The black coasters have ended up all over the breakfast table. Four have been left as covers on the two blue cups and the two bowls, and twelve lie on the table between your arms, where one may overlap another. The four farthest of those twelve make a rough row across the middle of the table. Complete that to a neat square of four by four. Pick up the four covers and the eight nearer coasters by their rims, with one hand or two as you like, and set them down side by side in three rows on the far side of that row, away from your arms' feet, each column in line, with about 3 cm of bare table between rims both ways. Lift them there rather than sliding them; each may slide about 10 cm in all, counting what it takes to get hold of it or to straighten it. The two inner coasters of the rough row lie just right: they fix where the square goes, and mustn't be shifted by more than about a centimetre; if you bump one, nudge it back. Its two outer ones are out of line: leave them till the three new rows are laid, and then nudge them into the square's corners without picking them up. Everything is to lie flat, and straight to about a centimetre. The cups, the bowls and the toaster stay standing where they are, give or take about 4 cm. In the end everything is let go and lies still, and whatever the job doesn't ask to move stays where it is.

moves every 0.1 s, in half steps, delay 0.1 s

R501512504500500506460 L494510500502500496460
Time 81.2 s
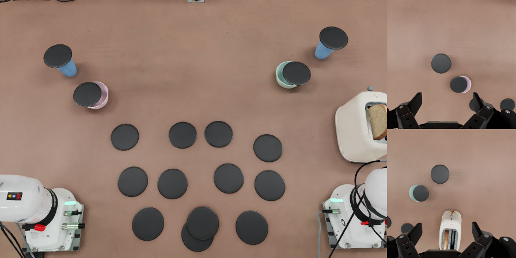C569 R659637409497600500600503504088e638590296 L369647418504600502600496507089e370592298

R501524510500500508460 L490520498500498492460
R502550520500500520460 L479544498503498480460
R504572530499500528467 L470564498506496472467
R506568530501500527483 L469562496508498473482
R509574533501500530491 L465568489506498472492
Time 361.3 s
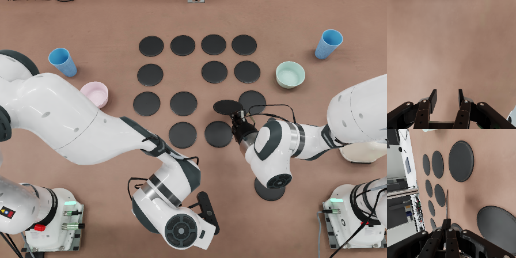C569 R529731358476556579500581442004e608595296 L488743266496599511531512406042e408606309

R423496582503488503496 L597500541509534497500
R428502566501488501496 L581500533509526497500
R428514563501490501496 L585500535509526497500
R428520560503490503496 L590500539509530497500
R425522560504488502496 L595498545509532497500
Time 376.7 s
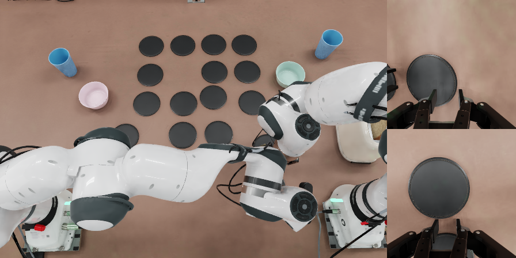C569 R570756315500600497599500487036e594601298 L561754286501598519489519402042e448644282

R494484476494500503500
R495484477494500503500
R496486484
R499488493
R500490497
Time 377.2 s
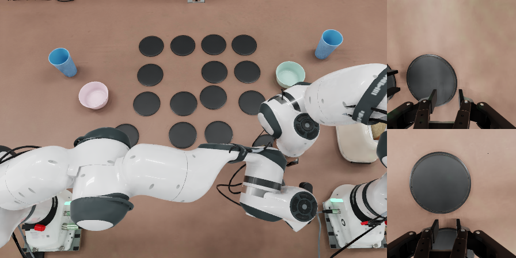C569 R569755313500600494599500488036e594601297 L561755286501598519489519402042e448644282

R501492499
R500492497
R500492497
R499494499
R499496501
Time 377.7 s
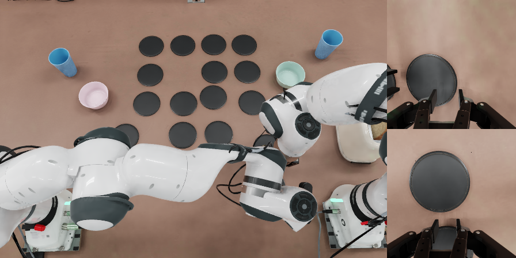C569 R569754312499600494599500488036e595601297 L561755286501598518489518402042e448644282

hold
R498502504
R500504503
R500504503
R500504503
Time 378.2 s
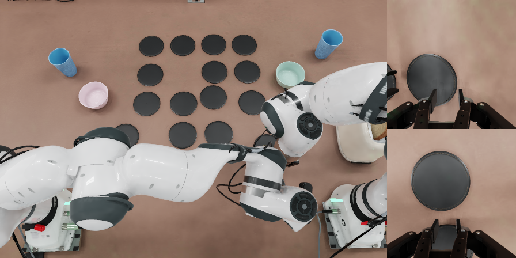C569 R569754312498600494599501487036e596600296 L561754286501598519489519402042e448644282

R500504503
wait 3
R500514500 L500506500
R499522501499498499500 L500510500
R499528499 L501512501
R500532497 L501514501
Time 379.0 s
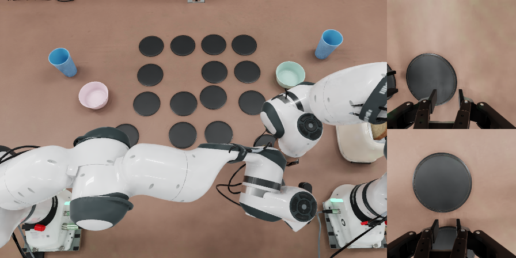C569 R568755313497600496599503488036e596600297 L561755286501598519489519402042e448644282

R502530496496500496500 L504512502
R504528496496500496500 L506516500
R502526496496500496500 L507518502
R500524497 L508518500
R499522496 L508520500
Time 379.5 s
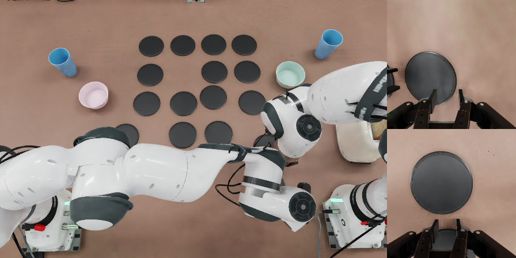C569 R569757313497600495599502489036e595601298 L560756286500598519489519402042e448644282

R497522497 L510520502
R497522497 L511520500
R499522499 L513520502
R499522499 L513520502
R499520499 L514520500
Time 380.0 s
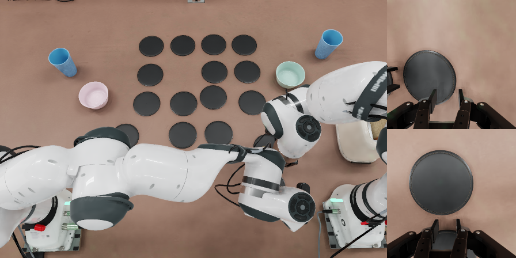C569 R569758313497600495599502489036e594602299 L559756286500598519489519402042e448644282

R497518497 L514520500
R497518497 L514520500
R497518497 L516518502
R497516500 L517516500
R497512500 L517516500
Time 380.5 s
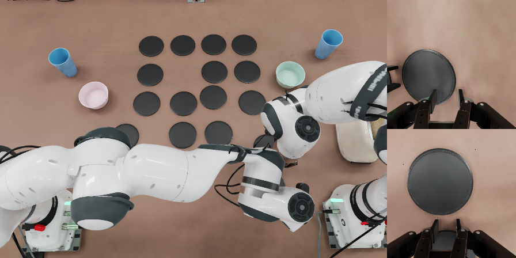C569 R569759312498600494599501488036e594602299 L559757286499598519489519402042e448645282

R497508503 L517516500
R497508503 L517514500
R497508503 L516510502
R497508503 L513508502
R497508503 L510508502
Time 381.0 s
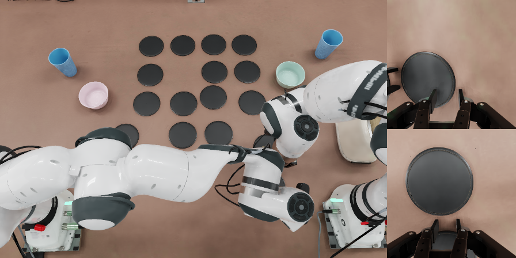C569 R569759312498600494599501488036e593603300 L561758286501598518489518402042e449645282

R497508503 L506508500
R497508503 L501508499
R497508503 L500508500
R497508503 L499508499
R497508503 L499508499
R497508503 L499508499
R497508503 L499508499
R497508503 L499508499
R497508503 L499508499
R497508503 L499508499
R497508503 L494506506
R497508503 L491506511
R497508503 L491506511
R497508503 L491506517
R497508503 L492506521
R497508503 L492506524
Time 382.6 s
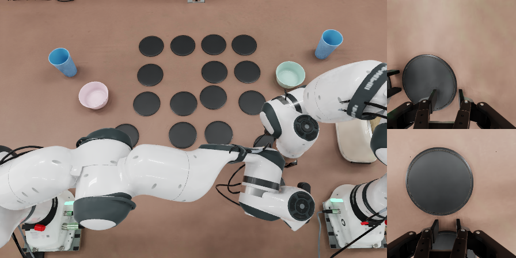C569 R569759312498600494599501488036e593603300 L562758287502598519490519402042e449646282

R497508503 L492506527
R497508503 L492506527
R497508503 L491506528
R497508503 L492506524
R497508503 L491506520
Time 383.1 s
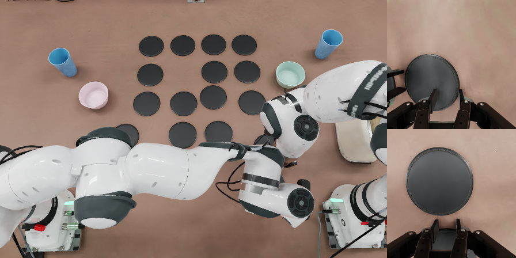C569 R569759312498600494599501488036e593603300 L562758289502598519491519402042e449646283

R497508500 L491506517
R497508500 L491506517
R497508500 L491506517
R499508501 L491506517
R500508500 L491506517
R500508500 L490506515
R500508500 L490506515
R500508500 L490506515
R500508500 L490506515
R500508500 L490506515
R500508500 L490506515
R500508500 L490500515
R500508500 L490494515
R500508500 L491482517503504503500
R500508500 L491472517503504503500
R500508500 L491460520507502499500
R500508500 L491446522511502495500
R500508500 L491448522511502495500
R500508497 L488448522510500496500
R500508497 L485452522509498497500
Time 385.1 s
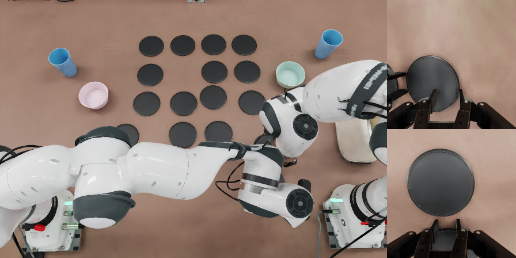C569 R568759313498600494599501488036e593603300 L562756289504598520489521403042e448645283

R500508497 L487458521507498499500
R500508497 L487462521507496499500
R500508497 L488464520507496499500
R500508497 L488466520507498499500
R502508496 L490474518506498500500
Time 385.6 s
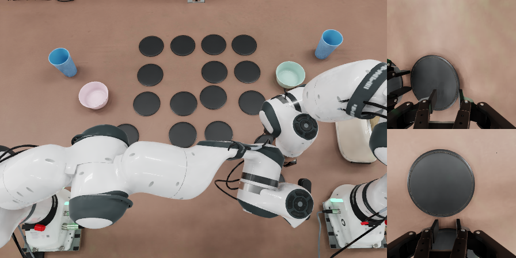C569 R568759313498600494599501488036e593603300 L562753290504597522490522403042e447642283

R502508493 L491484514
R503508492 L494496511
R503508492 L496508507
R504508490 L497512506
R504508490 L498516504
